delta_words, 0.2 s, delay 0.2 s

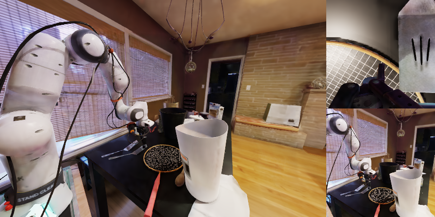R -151 452 721, 0 100 0, -41 0 91, 75. Camera 510, 0 21 98, 100 -1 0

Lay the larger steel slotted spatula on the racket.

R right 7 down 33 away 11 ccw 1 close 4
